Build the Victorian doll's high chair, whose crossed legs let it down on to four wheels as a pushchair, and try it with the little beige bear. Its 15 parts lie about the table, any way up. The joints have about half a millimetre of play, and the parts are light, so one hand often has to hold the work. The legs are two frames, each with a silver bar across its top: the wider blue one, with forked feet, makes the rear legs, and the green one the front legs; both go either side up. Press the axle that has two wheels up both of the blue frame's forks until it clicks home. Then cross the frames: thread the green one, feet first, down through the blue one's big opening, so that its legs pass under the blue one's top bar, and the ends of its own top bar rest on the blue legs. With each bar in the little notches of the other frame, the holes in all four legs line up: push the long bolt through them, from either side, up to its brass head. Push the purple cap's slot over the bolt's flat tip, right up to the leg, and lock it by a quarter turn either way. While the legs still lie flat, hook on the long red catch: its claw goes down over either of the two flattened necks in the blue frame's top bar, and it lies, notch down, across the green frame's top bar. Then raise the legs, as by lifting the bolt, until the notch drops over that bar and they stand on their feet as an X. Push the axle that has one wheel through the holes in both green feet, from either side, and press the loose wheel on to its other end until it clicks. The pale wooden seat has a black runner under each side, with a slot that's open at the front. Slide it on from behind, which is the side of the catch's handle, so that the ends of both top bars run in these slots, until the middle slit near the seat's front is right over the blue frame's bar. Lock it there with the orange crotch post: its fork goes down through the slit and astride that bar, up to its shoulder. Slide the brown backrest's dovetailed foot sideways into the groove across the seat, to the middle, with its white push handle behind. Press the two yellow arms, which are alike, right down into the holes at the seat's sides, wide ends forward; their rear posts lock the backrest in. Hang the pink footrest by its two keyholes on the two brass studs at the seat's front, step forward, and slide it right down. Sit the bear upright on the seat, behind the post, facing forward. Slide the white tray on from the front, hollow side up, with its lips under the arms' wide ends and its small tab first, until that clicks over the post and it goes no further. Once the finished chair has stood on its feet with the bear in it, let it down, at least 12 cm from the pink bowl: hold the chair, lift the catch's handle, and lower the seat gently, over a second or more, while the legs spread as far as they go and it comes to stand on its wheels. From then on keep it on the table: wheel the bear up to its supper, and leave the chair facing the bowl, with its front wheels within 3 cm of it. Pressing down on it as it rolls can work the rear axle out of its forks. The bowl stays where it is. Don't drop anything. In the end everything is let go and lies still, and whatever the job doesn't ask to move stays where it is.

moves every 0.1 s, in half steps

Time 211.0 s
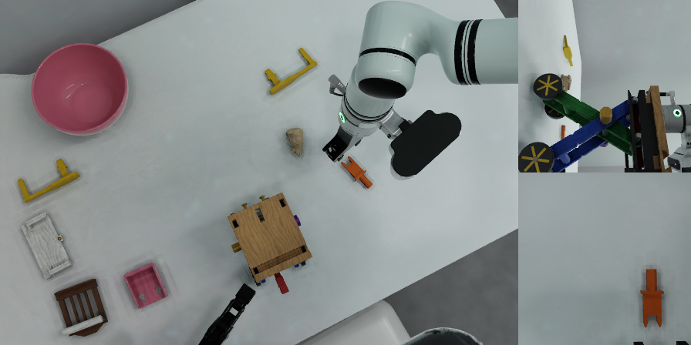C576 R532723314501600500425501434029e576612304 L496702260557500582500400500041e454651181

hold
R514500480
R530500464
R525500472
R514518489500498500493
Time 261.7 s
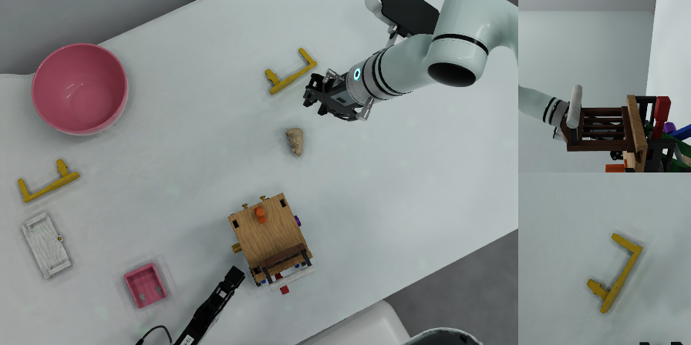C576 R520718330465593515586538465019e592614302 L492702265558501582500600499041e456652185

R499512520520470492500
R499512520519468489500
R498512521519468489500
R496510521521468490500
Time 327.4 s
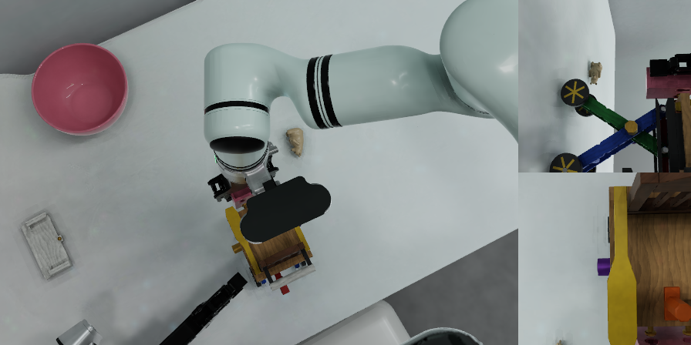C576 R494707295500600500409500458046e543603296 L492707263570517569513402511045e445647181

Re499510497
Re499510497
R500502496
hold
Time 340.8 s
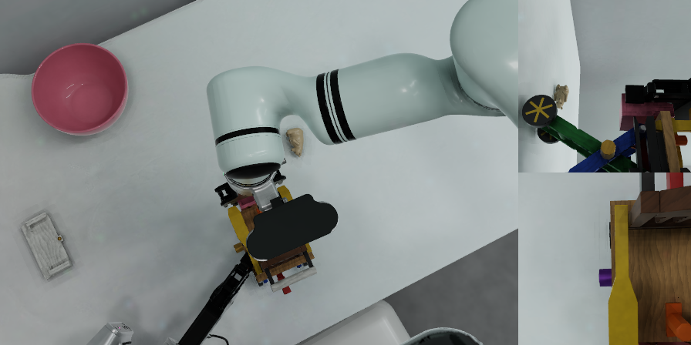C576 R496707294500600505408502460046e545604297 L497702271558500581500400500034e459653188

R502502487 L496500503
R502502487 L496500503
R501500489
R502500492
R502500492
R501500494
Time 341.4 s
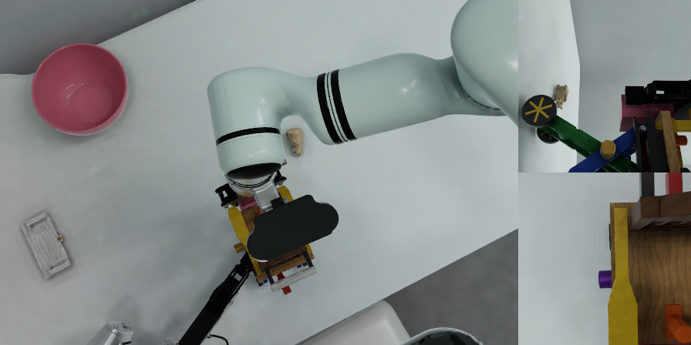C576 R497707293500600504408502460046e545604297 L497702271558500581500400499034e459653188

R501500494
R501500494
R500500496
R500500496
R500500496
R500500496
R500500496
R500500496
R500500496
R497500501
R497500505
R495500511
R495500515
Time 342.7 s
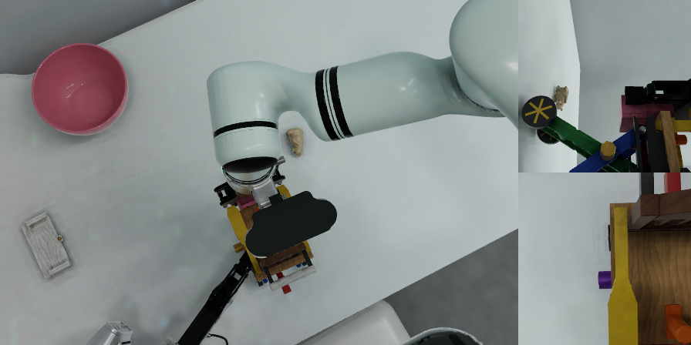C576 R496707293500600503408501460046e544604297 L497702271558500582500400500034e459653188

R495498513
R499498511
R500498509
R499498511
R497498510
R497498510
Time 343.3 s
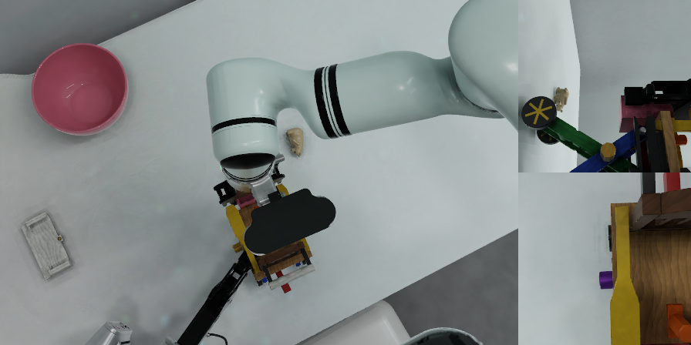C576 R496707294500600502408501460046e544604297 L497702272557500582500400500034e459653188

R498498508
R498500508
R499500506
R499500506
R499500506
R500500504
R500500504
R500500504
R500500504
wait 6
R498498504
R497498501
hold
R499498497
R501498494
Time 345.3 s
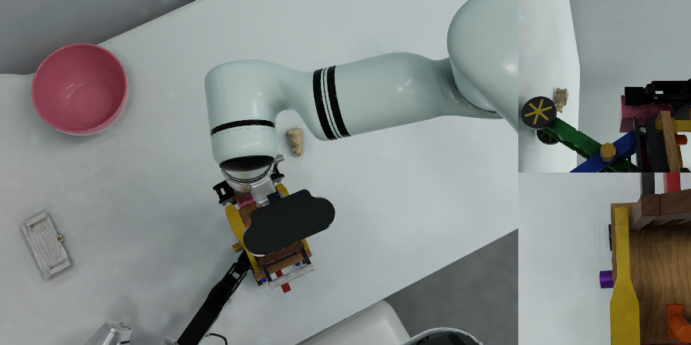C576 R496707294500600503408502460046e544604297 L497702272557500582500400499034e459653188

R501500489
R503500486
R506500476 L496500503
R505500478 L494500504
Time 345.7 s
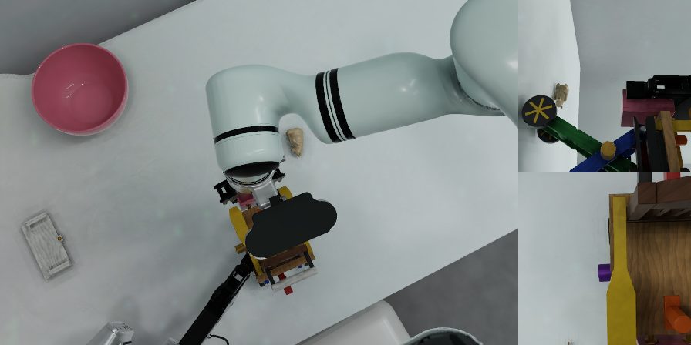C576 R496707294500600505408502461046e544603297 L497702271558500581500400499034e459653188

R503502481 L494500504
R502502483 L495500504
R503502481 L495500504
R504502484
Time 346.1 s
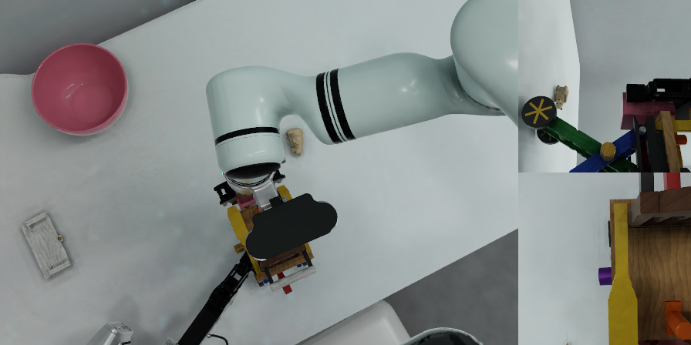C576 R496707294500600505408502460046e544603297 L497702271558500582500400499034e459653188

R504502484
R501502489
R501502489
R503502490
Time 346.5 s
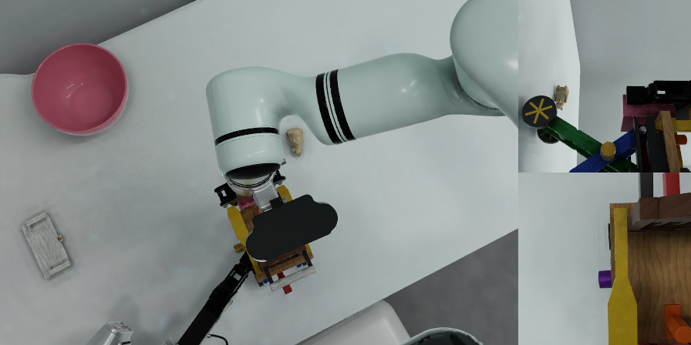C576 R496707293500600505408502460046e544603297 L497702271558500581500400500034e459653188

R502500492
R502500492
R501500494
R499500493
R499500493
R499500493
R499500493
R499500493
R501500494
R501500494
R500500496
R500500500
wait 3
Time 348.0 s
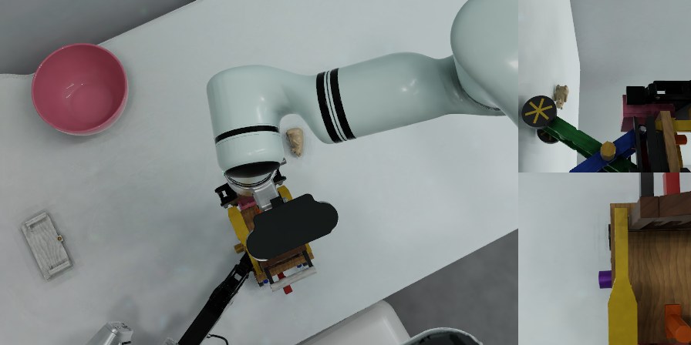C576 R496707293500600504408502460046e545603297 L497702271558500581500400499034e459653188

hold
R498500504
R496500507
R495500509
R496500512
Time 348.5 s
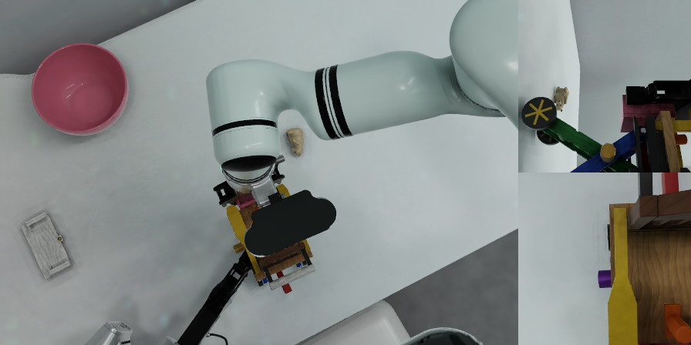C576 R496707294500600503408501460046e544604297 L497702272558500582500400499034e459653188

R496500512
R499500511
R500498509 L504500497
R500498509 L504500497
R500498509 L504500497
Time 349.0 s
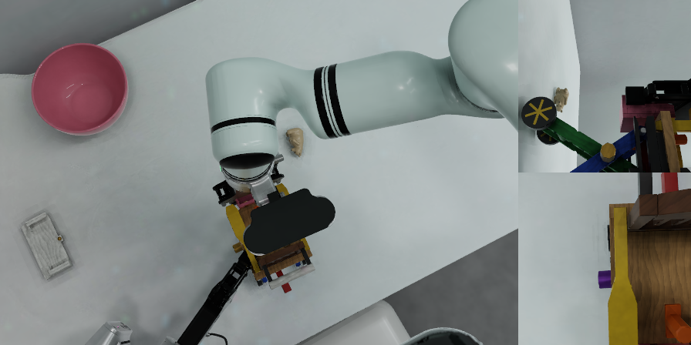C576 R496707294500600502408501460046e544604297 L497702272557500582500400499034e459653188

R500498509
R498498508
R499500506
R500500504
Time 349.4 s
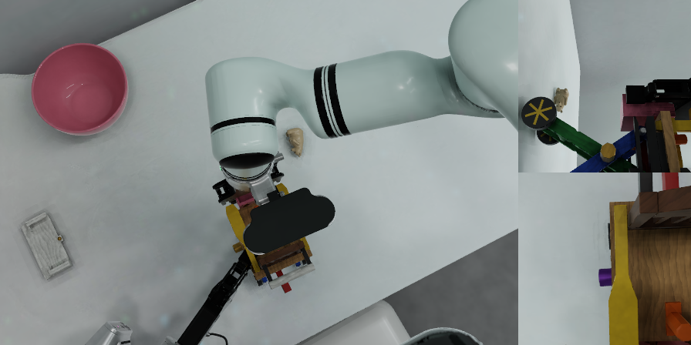C576 R496707294500600503408501460046e544604297 L497702272557500582500400500034e459653188

hold
hold
R500500500
R502502496
R502502492
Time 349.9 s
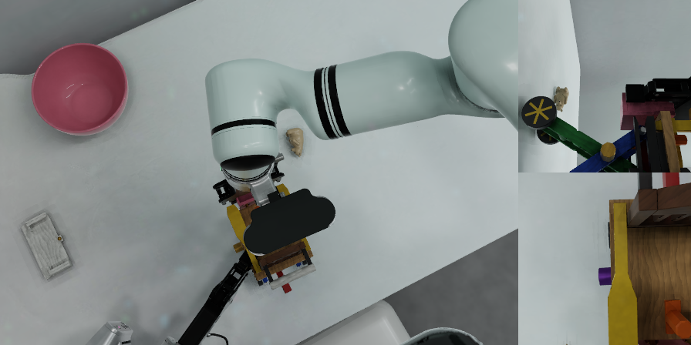C576 R496707294500600503408502460046e544604297 L497702272557500582500400500034e459653188

R503500490
R504500488
R505500487
R504500488
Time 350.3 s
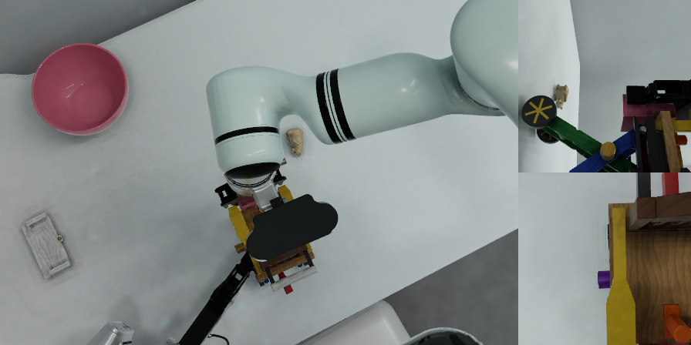C576 R496707293500600504408502460046e544603297 L497702271558500581500400500034e459653188

R502502492
R502502492 L496500503
R502502492 L496500503
R502502492 L496500503
R502502492 L496500503
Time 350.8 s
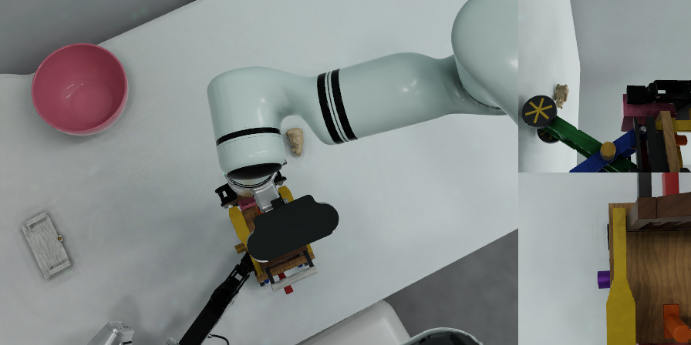C576 R497707293500600504408502460046e545603297 L497702271558500581500400500034e459653188

R501502494 L496500503
R501500494
R501500494
R501500494
R501500494
R500500496
R500500496
R500500496
R500500496
R500500496
R500500496
R500500500
R497500505
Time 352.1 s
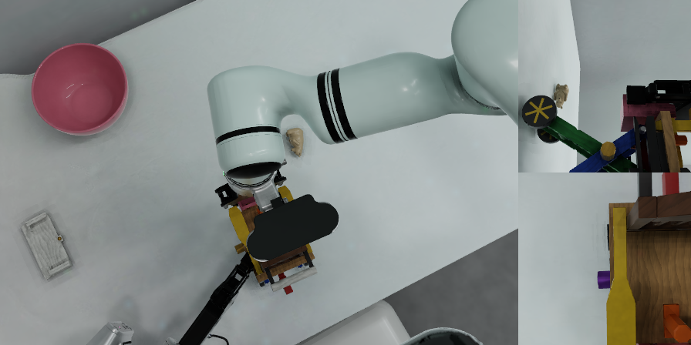C576 R496707293500600504408502460046e545603297 L497702271558500581500400500034e459653188

R495500511
R495500515
R497498514
R499498511
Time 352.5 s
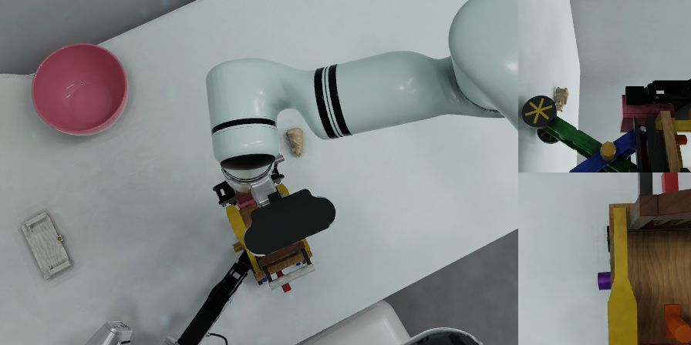C576 R496707294500600502408501460046e544604297 L497702272558500582500400500034e459653188

R499498511
R499498511
R499498511
R499498511
R498498508
R497498505
R497498505
R498498504
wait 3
R499498502498500499490
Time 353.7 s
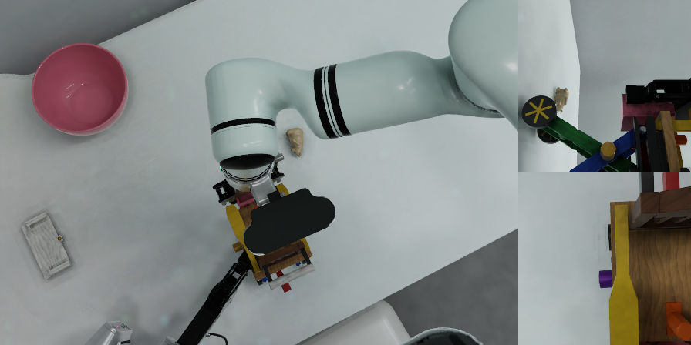C576 R496707294500600503408502460046e544604297 L497702272557500582500400500034e459653188

R501498498
R503498495
R505500491
R505500489
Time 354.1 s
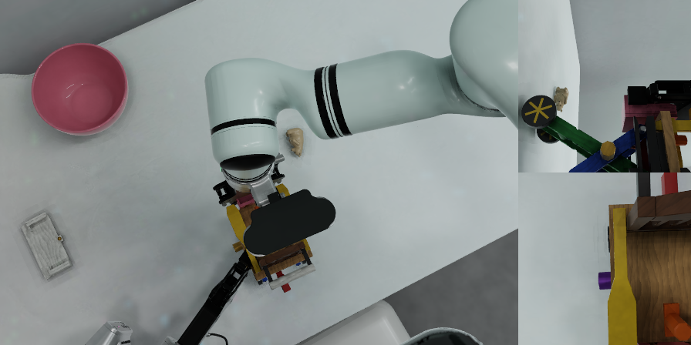C576 R496707294500600503408502461046e544604297 L497702272558500582500400499034e459653189

R505502489
R505502487
R504502488
R504502488
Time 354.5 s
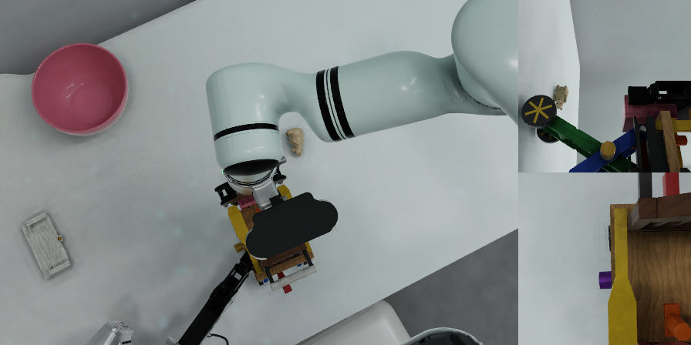C576 R497706293500600504408502460046e545603297 L497702271558500581500400499034e459653189

R503502490
R503502490
R503502490
R504502488
R503502490
R503502490
R502502492
R502502492
R502502492
R502502492
R502502492
R502502492
R502502492
R502502492
R502502492
R500500496
R500500500
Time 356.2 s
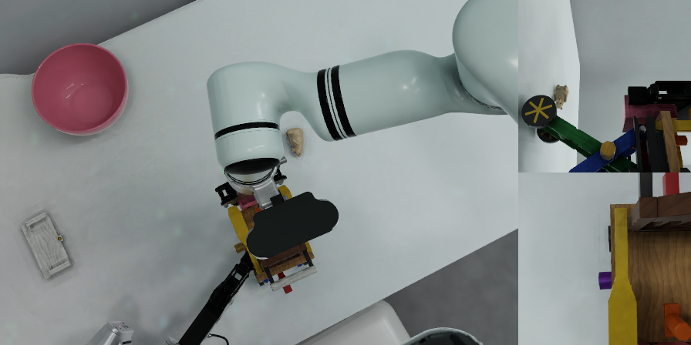C576 R497707293500600503408502460046e545603297 L497702271558500581500400499034e459653188

hold
hold
hold
hold
R499500502
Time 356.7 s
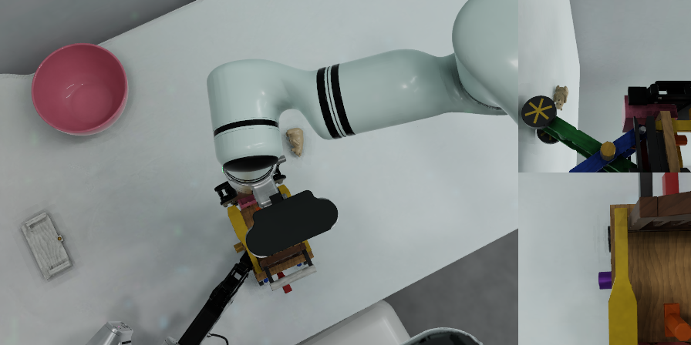C576 R496707293500600503408501460046e545603297 L497702271558500582500400499034e459653188

R496500507
R495500511
R495498515
R496498512
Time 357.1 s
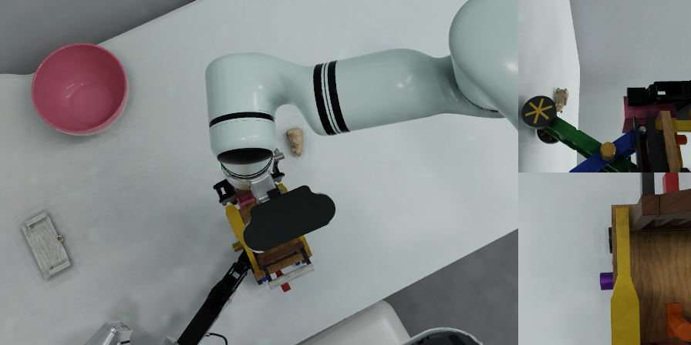C576 R496707294501600501408501460046e544604297 L496702272557500582500400499034e459653188

R497498510 L504500497
R497498510 L505500496
R497498510 L505500496
R497498510 L504500497
R498498508 L504500497
R498498508 L504498497
R496498507 L504500497
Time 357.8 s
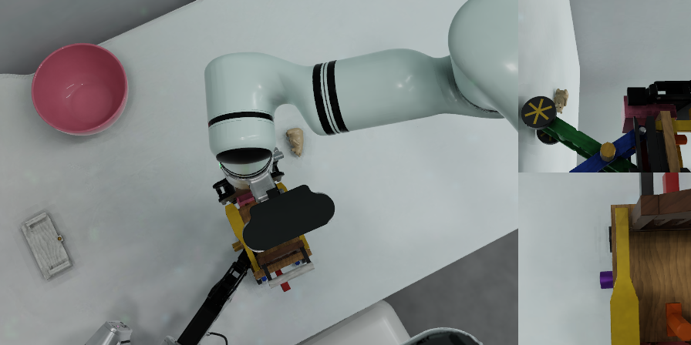C576 R496707294501600502408502460046e544604297 L496702272557500582500400500034e459653188

R497500505 L502500496
R500500504 L504500497
R500500504 L504500497
R500500504 L504500497
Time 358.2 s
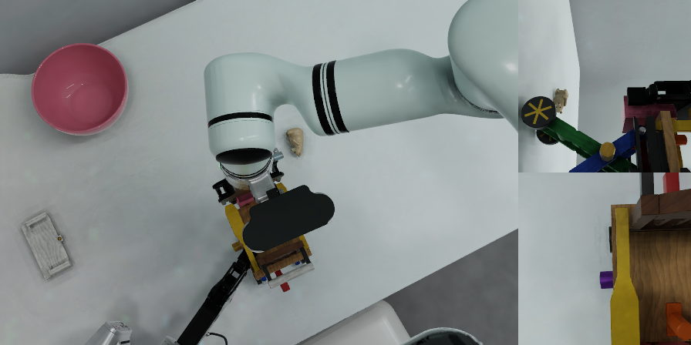C576 R496707294501600502408502460046e544604297 L496702272557500582500400499034e459653188

R498500504
R498500504
R500500504
R500500504
R498500504
R498500504
R498502504
R498502504
R498502504
R498504504
R498504504
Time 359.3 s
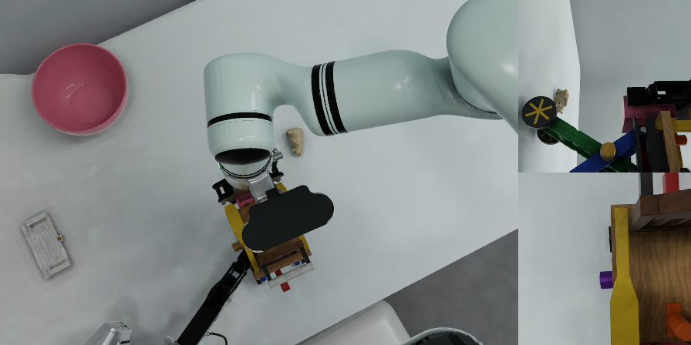C576 R496707294501600502408502460046e544604296 L497702272557500582500400500034e459653188

R496504503
R500504496
R504504484 L493500505
R506504480 L494500504
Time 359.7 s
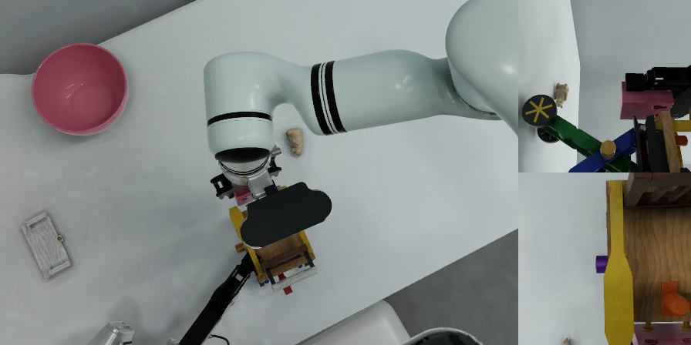C576 R495707296500600504408502461046e544604296 L497702271558500581500400500034e459653188

R507504477 L495500504
R509502478 L496498503
R509502478 L496500503
R507502481
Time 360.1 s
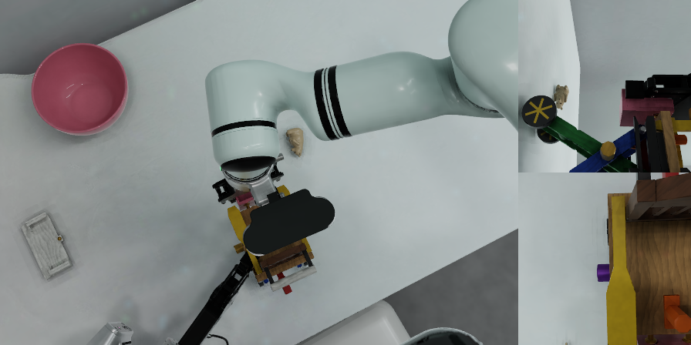C576 R496707295500600504408502461046e544604297 L497702271558500581500400500034e459653188

R506502483
R506502483
R505504482
R504504484
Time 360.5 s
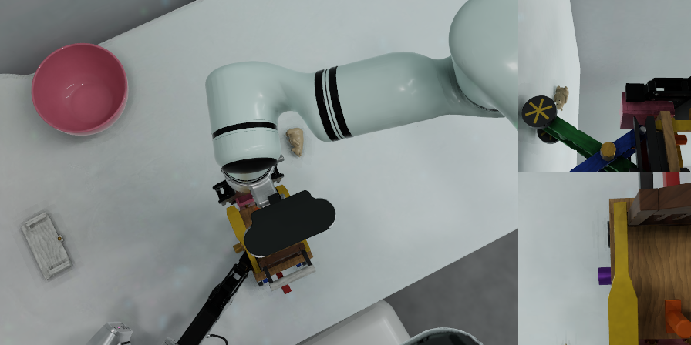C576 R496707294500600504408501461046e544604297 L497702271558500582500400500034e459653188

R505502485
R505502487
R505502487
R502502492
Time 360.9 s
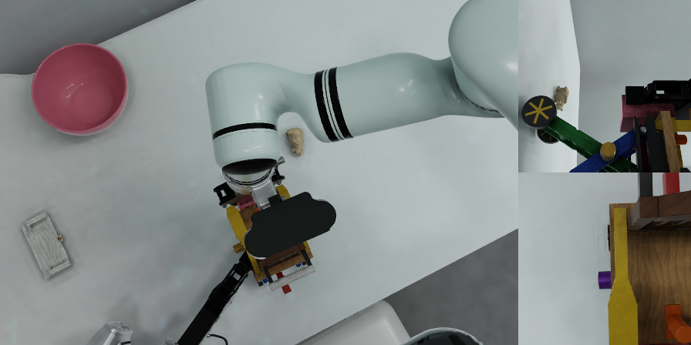C576 R496707293500600503408502460046e544604297 L497702271558500582500400499034e459653188

R503502495
R503502495
R501502494
R501500494
R500500496
R500500496
R500500496
R500500496
R500500496
R500500496
R500500496
R500500496
R500500496
R499500502
R496500507
R495500509
R493496514
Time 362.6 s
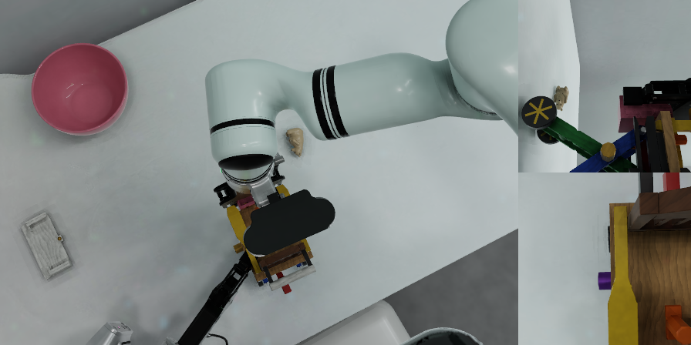C576 R496708293501600502408502460046e544604296 L497702271558500582500400499034e459653188

R491494518
R492494516
R493496514 L504500497
R494496512 L504500497
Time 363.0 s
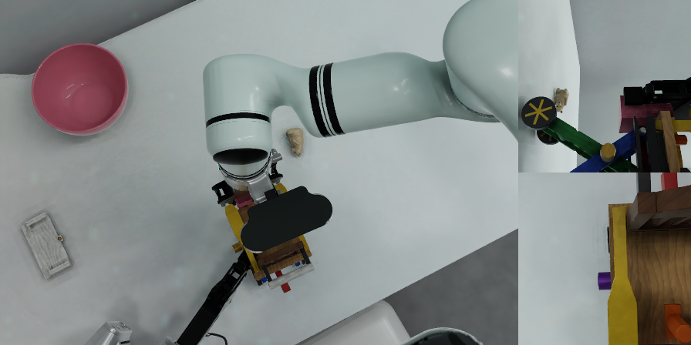C576 R496708294501600501408502460046e543605296 L496702272557500582500400499034e459653188

R495496513 L504500497
R495496513 L504500497
R495496513 L504500497
R496496512
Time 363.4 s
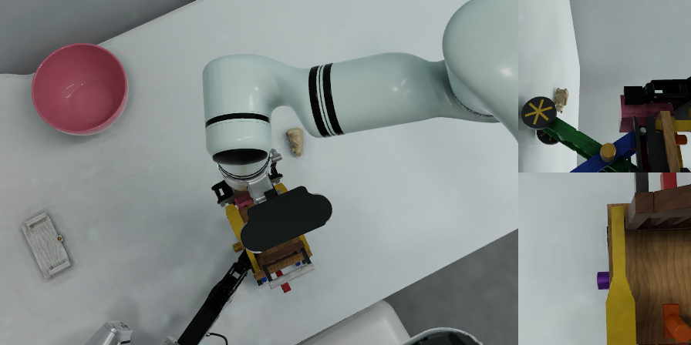C576 R495708294501600501408502460046e543604296 L496702272557500582500400499034e459653188

R496498512
R497498510
R497498510
R498498508
R498500508
R499500506 L502500496
R499500506 L502500496
R499500506 L502500496
R499500506 L504500497
R499500506 L505502496
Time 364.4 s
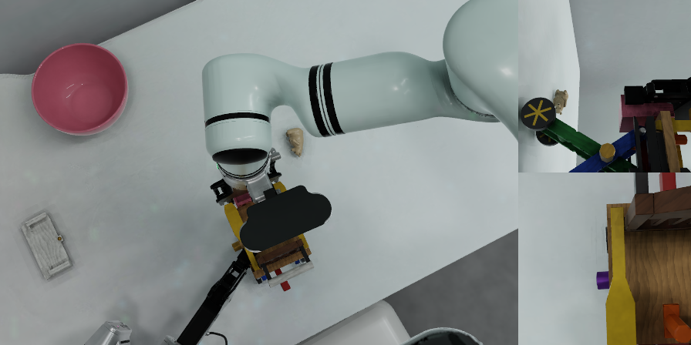C576 R495707294501600501408501460046e543604296 L496702272557500582500400500034e459653188

R500500504 L505502496
R500500504 L504500497
R501500507 L504500497
R501500507 L504502497
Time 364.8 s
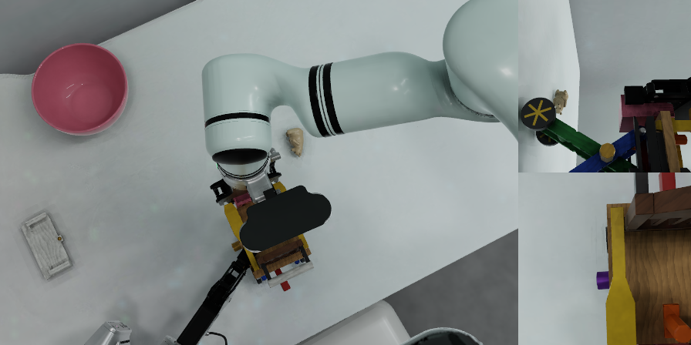C576 R495707294501600501408501460046e543604296 L496702272557500582500400499034e459653188

R501500503 L505502496
R500500500 L504500497
L504500497
L504500497
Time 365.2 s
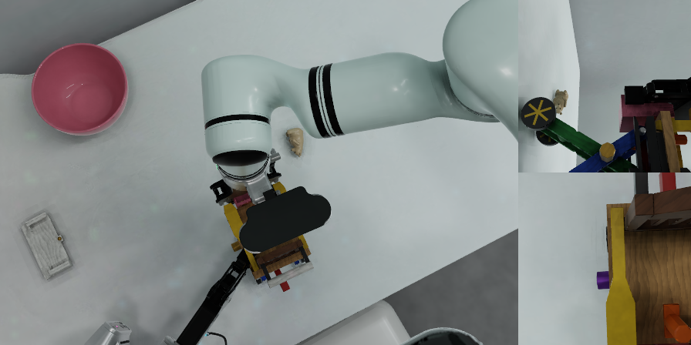C576 R495707294501600502408501460046e543604296 L496702272557500582500400499034e459653188

L504502497
L504502497
L504500497
hold
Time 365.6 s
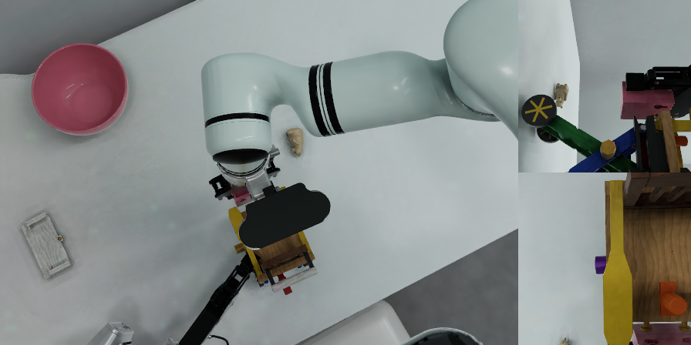C576 R495707296500600504408502460046e543604296 L498702271559500581500400499034e459653188

R504502488 L495500504
R504502488 L490500506
R502502492 L493498505
R503502495 L495500504
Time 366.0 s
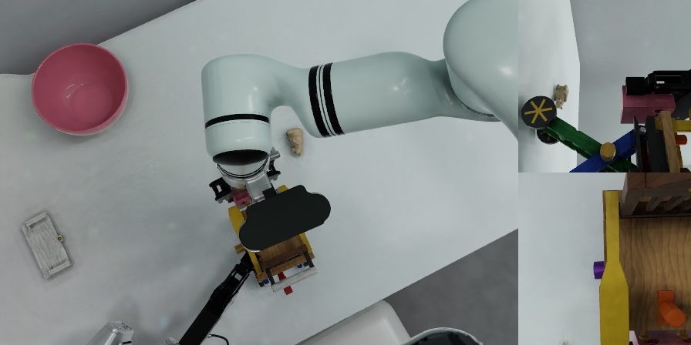C576 R495707295500600503408501460046e543604296 L497702271558500581500400500034e459653188

hold
hold
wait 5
R500500500
R502500501502498501490
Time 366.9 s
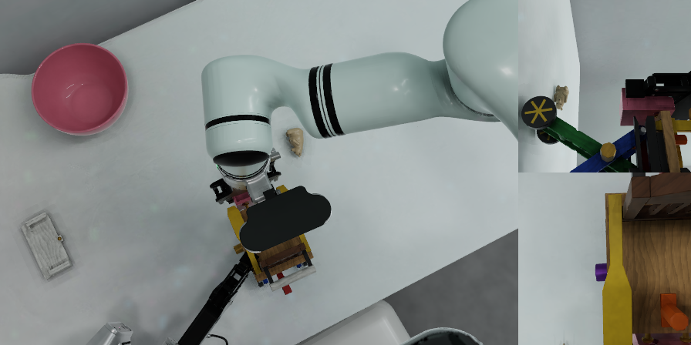C576 R495707294501600503408502460046e543604296 L497702271558500582500400499034e459653188

R505500496
R505500489
R506500488
R506500483
